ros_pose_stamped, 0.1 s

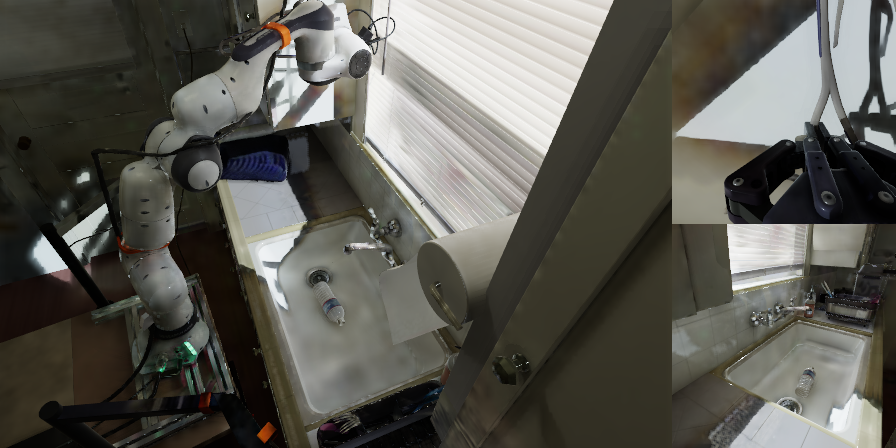R 640 376 729, 9 100 2, -64 7 -77, 8. Camera 132 -757 1091, 33 64 -70, 89 -46 0
pose: {position: {x: 0.6398, y: 0.3762, z: 0.7293}, orientation: {x: -0.647, y: 0.269, z: 0.211, w: 0.681}}
gripper: {position: 0.0084}

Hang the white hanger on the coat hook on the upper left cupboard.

pose: {position: {x: 0.6599, y: 0.4074, z: 0.7320}, orientation: {x: -0.652, y: 0.267, z: 0.205, w: 0.680}}
gripper: {position: 0.0002}
